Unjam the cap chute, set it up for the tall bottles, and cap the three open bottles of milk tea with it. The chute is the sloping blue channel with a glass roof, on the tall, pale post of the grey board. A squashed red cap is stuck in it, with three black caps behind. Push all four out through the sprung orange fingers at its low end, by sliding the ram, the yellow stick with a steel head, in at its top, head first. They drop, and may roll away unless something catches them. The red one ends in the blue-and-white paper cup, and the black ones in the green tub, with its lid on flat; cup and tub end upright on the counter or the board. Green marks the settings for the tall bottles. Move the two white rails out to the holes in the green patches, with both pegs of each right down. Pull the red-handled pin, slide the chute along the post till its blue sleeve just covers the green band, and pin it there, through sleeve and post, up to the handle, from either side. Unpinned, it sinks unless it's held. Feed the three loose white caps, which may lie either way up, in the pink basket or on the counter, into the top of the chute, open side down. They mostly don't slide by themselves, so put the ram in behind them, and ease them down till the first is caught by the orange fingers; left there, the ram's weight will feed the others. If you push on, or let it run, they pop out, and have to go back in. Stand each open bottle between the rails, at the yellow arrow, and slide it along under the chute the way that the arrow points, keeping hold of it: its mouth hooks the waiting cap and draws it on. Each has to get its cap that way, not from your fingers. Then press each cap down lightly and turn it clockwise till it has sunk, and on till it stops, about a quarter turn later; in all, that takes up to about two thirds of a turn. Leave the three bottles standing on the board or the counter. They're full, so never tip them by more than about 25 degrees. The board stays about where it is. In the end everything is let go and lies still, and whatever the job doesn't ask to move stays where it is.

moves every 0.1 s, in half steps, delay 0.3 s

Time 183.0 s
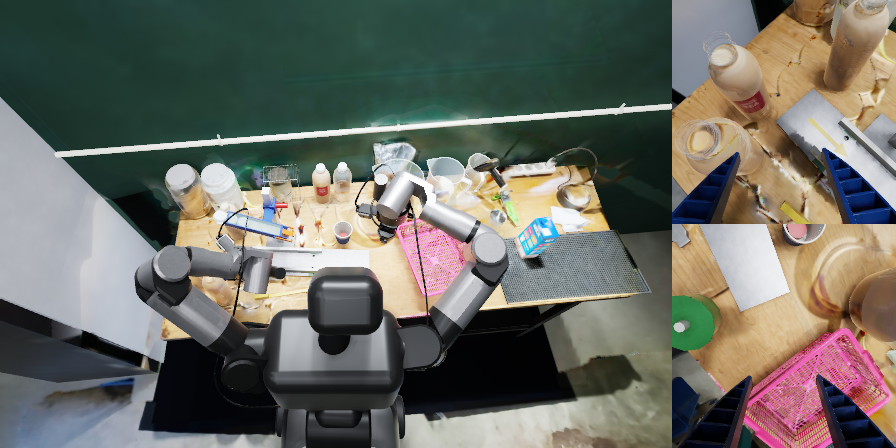C560 R535770393499599515539487591055e584703343 L401786377449573545569503572072e393689327

L530602473483540490500e474552513
L531596461481538491500e475550509
L533588452481538491500e476546502
L531574453485534490500e477542500
L525560452487526491500e481534497
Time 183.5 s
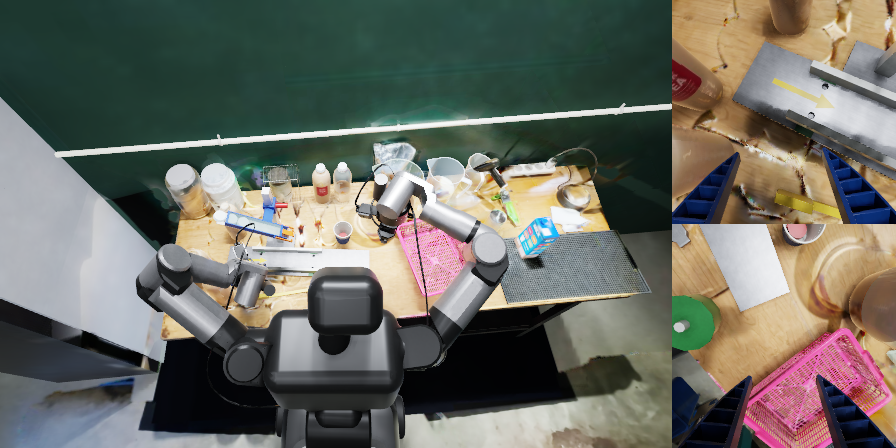C560 R535770393499599515539487591055e584703343 L410810376474583549591504541072e388701332

L518544460490520494500e487526497
L512526474493512496500e491516498
L503512487e498506499
L498502499
hold
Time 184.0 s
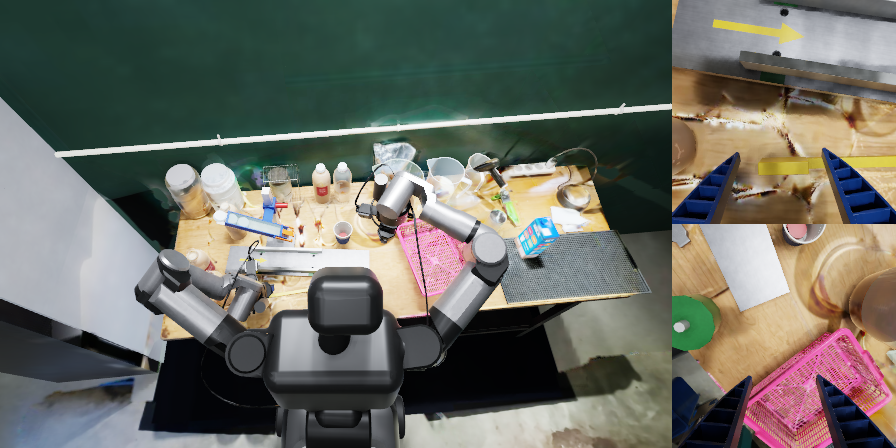C560 R535770393499599515539487591055e584703343 L417825366493589544599500516072e383709332

hold
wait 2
L498518499e506516515
L499554490501502502500e514548536
L505564480e515560540
L506538482e508536521
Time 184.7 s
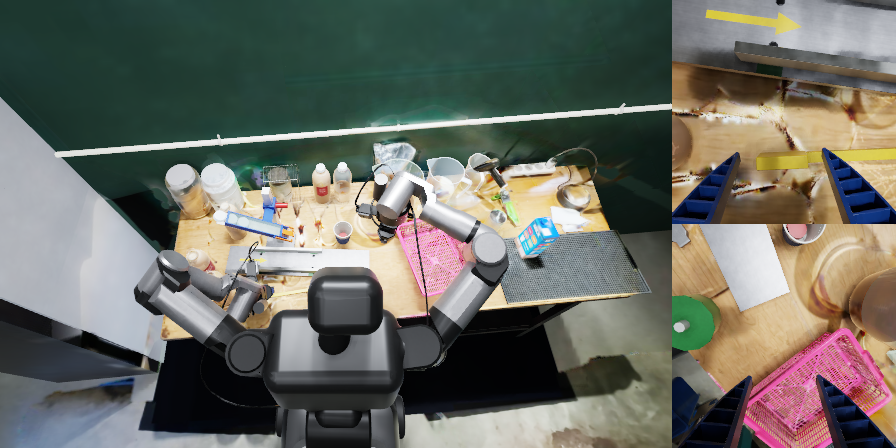C560 R535770393499599515539487591055e584703343 L417826366494590544599499516072e383711333

L502512493
hold
hold
hold
hold
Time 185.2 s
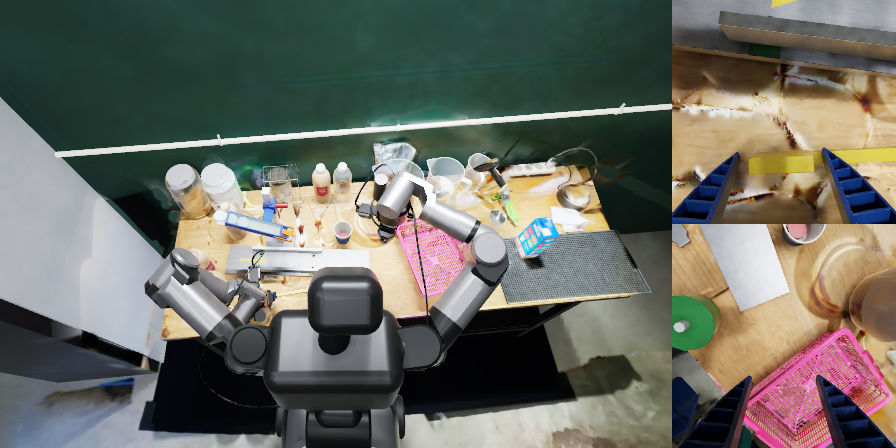C560 R535770393499599515539487591055e584703343 L417835363493590544599501515072e385718338

L502500499500500500467
L502500499500500500467
L502500499500500500481
L500500500499500498486
L500500500499500498485
L499500498500500500485
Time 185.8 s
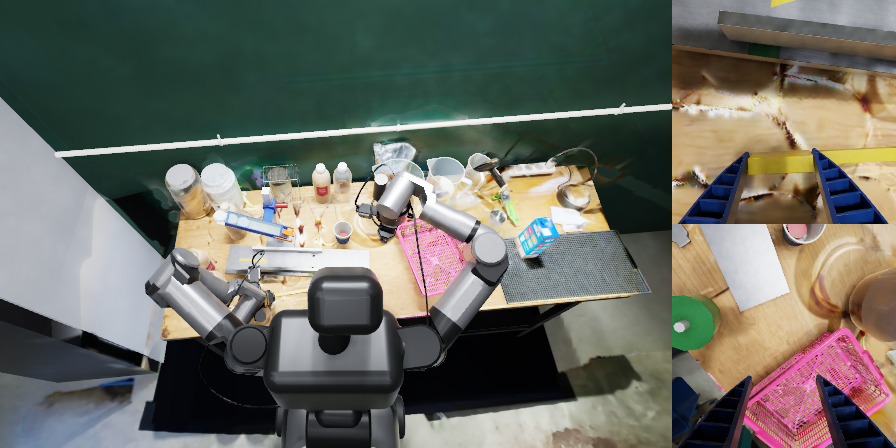C560 R535770393499599515539487591055e584703343 L418835364493590544599501515055e385718338

hold
hold
L499460513
L496418526
L495402551
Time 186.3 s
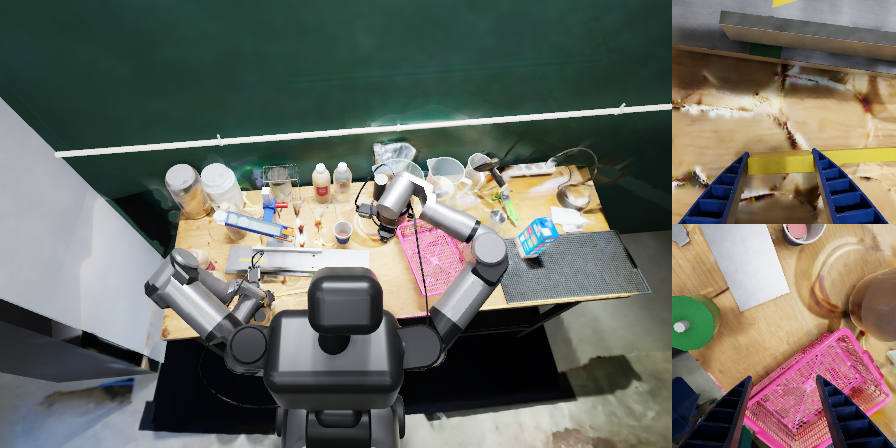C560 R535770393499599515539487591055e584703343 L417835364493590544599500515055e384717336

L491408558
L485410562
L486408564
L494442541
L501478520
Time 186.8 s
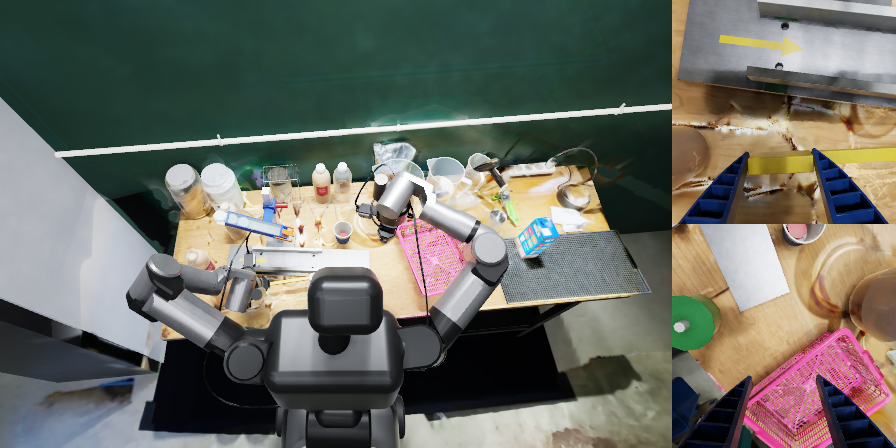C560 R535770393499599515539487591055e584703343 L415817371493591542599501514055e382703326

hold
hold
hold
hold
hold
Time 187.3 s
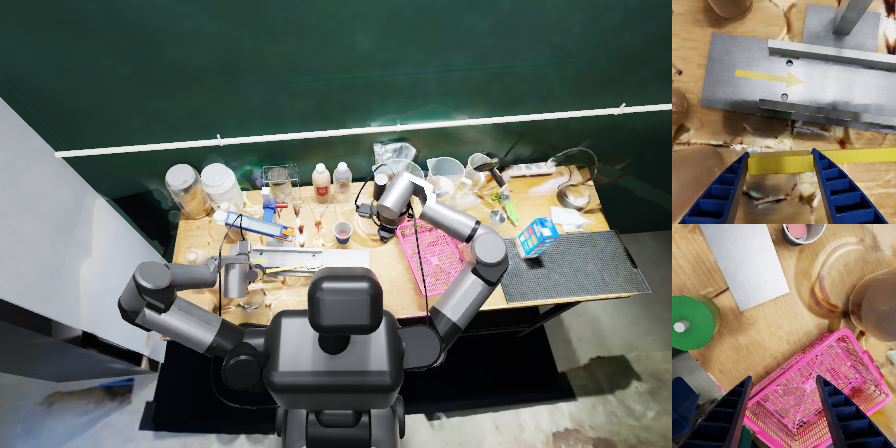C560 R535770393499599515539487591055e584703343 L413808377493590544599500515055e381697320

hold
L502498499e502498499
L507502496498506499490e506490500
L513506493495516497490e513482503
L510506491496520499490e521472503
L503502489496522499490e527464501
L499496488496526499490e532456496
L489486489498524499490e536450488
L479476489499522498490e538448480
